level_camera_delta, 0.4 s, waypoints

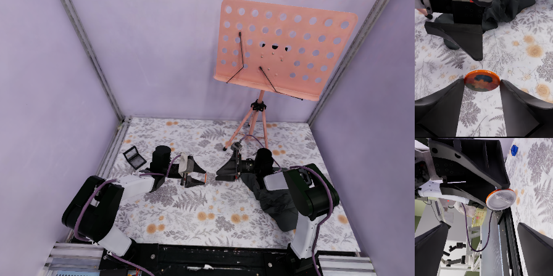R 56 710 396, -100 1 4, 2 97 24, 84. L -9 729 392, 99 17 -3, -5 14 -99, 42. Camera 875, 1 77 64, 100 -1 0

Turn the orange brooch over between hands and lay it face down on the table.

R495502504500499501500 L506478503510499496458
